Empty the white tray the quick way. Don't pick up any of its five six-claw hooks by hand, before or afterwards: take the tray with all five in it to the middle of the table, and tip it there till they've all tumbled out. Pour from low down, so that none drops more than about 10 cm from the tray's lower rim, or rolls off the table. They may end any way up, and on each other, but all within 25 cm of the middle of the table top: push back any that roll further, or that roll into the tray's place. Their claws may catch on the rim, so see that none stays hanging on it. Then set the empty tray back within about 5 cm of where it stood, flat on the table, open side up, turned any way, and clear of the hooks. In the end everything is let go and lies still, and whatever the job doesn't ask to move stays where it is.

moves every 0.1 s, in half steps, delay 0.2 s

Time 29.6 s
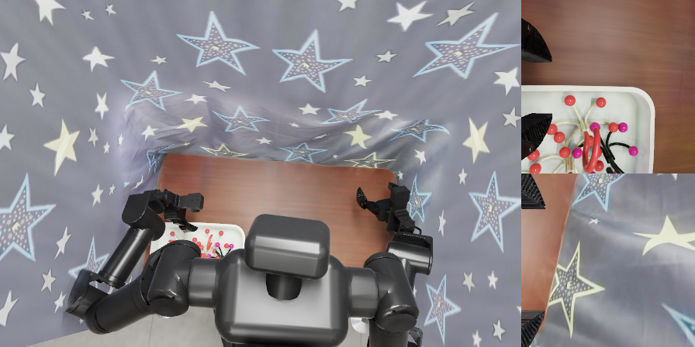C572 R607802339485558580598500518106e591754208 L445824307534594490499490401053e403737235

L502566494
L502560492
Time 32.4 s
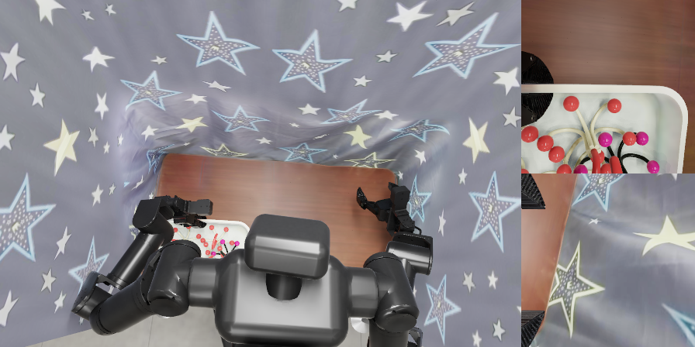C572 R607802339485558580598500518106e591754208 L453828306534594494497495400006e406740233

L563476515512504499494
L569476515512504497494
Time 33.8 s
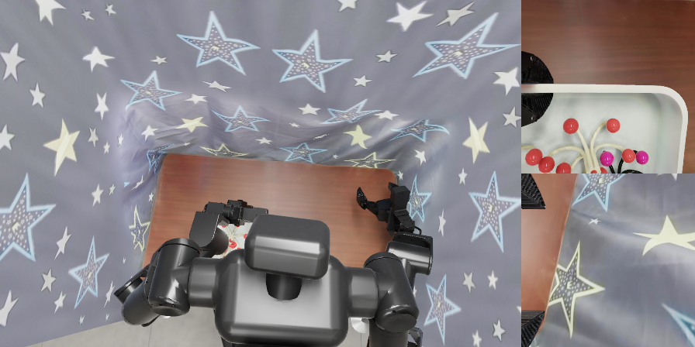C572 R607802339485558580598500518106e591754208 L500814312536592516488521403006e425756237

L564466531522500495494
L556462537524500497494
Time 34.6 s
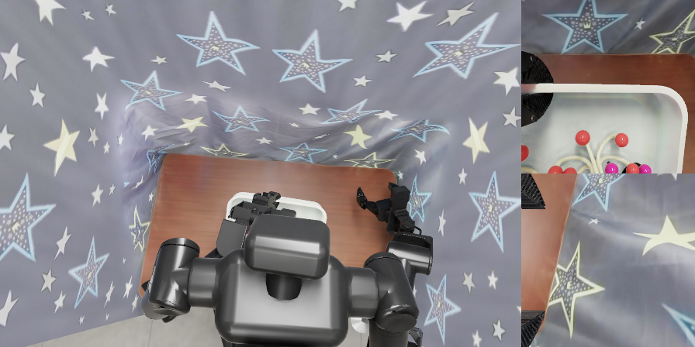C572 R607802339485558580598500518106e591754208 L522801326540581544489551415006e440762239

L537462554538502494494
L529466557538500496494e499502522
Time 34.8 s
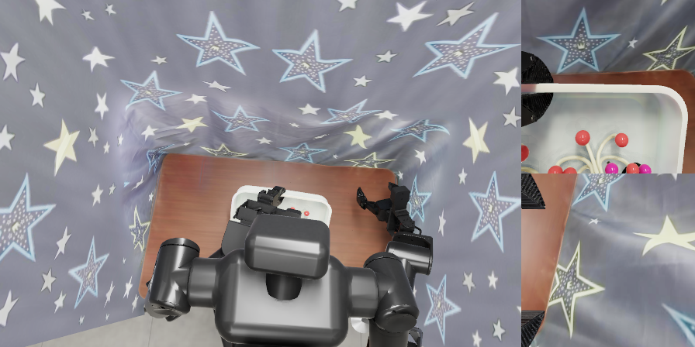C572 R607802339485558580598500518106e591754208 L526798331541574553490561422006e442763240

L523470561538500494494e497502526
L517472555538500496494
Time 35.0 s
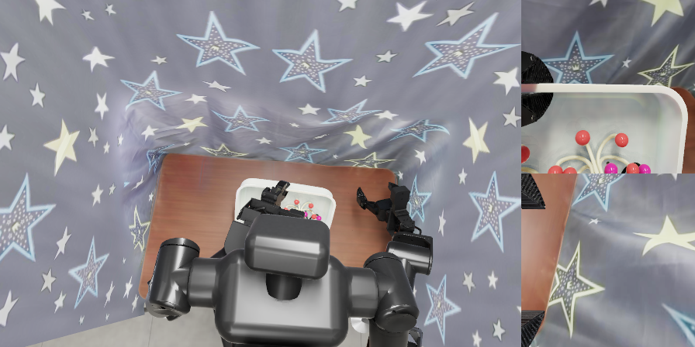C572 R607802339485558580598500518106e591754208 L530794336542566562491571430006e442763241

L510476550536500496494
L509478528534500496494
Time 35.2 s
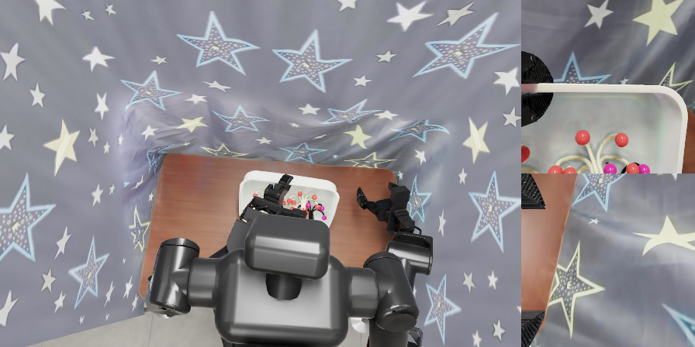C572 R607802339485558580598500518106e591754208 L532792342544556570493580440006e442763243

L502480510532500496494
L502484492530500497494
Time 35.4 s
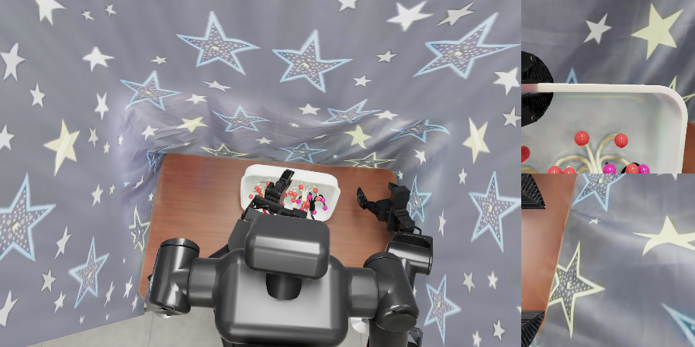C572 R607802339485558580598500518106e591754208 L533790346544546577494587451006e441763243

L499486484530500497494
L499484476530500497494
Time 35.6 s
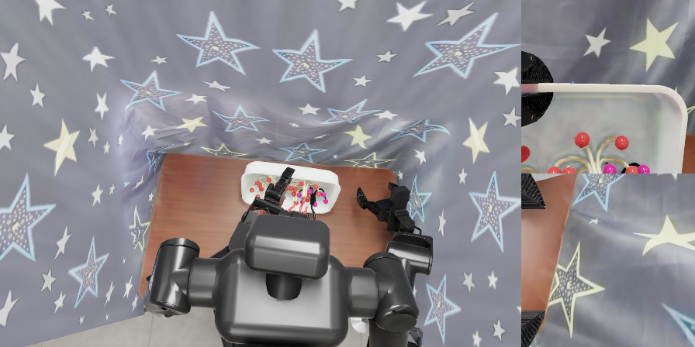C572 R607802339485558580598500518106e591754208 L533788347545537581495592461006e440763242

L497486472528500497494
L496486452530500497494
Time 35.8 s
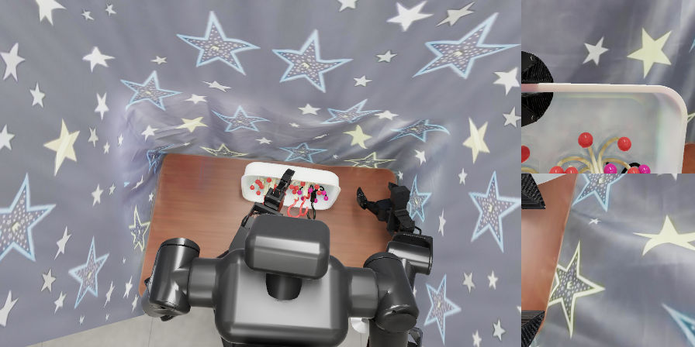C572 R607802339485558580598500518106e591754208 L533787345545527585497596471006e439762239

L493482436534500496494
L495490444524502497494
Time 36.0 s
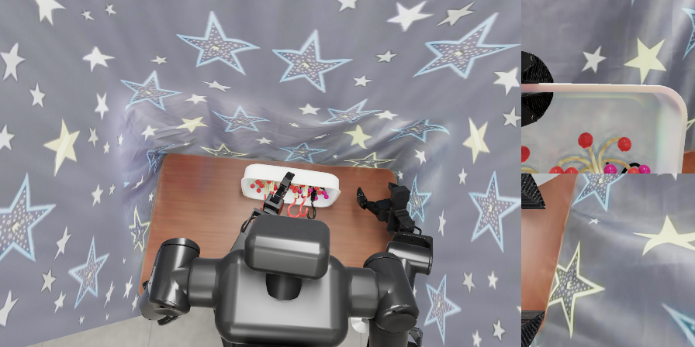C572 R607802339485558580598500518106e591754208 L532785341545518587498598481006e438761236

L498490456522502499494
L496480462528500497494
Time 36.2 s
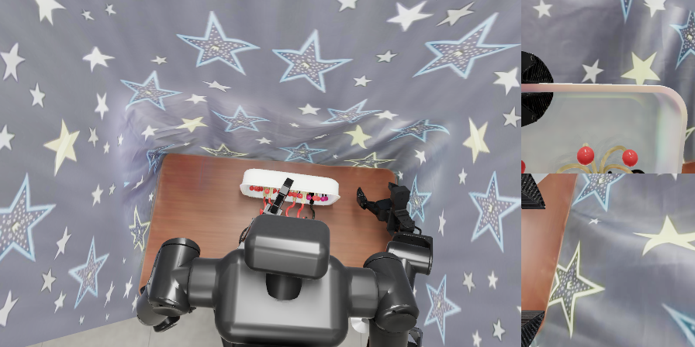C572 R607802339485558580598500518106e591754208 L531785333546507588499600493006e436760232

L498486462528500497494
L498488466526500497494
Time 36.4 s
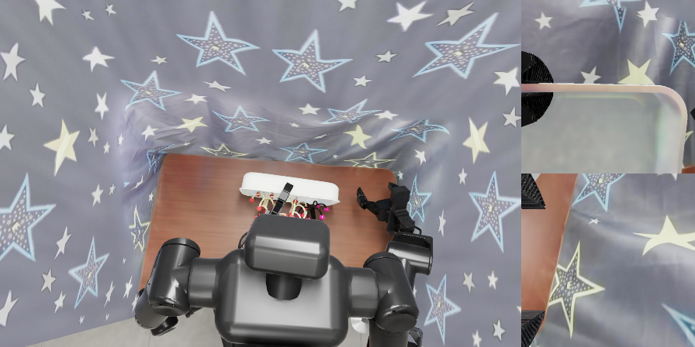C572 R607802339485558580598500518106e591754208 L531782330546497589500600503006e436759230

L496460502516502497494
L496436534508504500494
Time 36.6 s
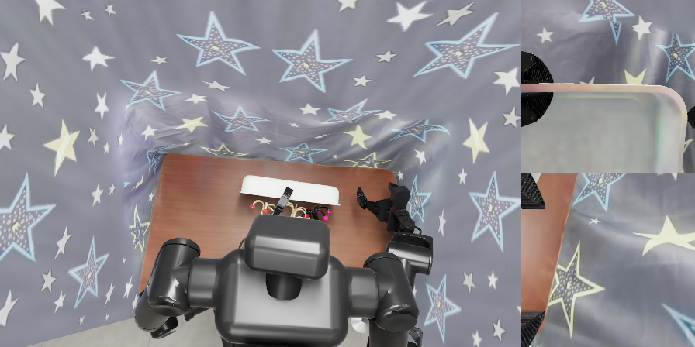C572 R607802339485558580598500518106e591754208 L530781326546488588502599512006e436759229

L493420554502506500494
L489432559492508500494
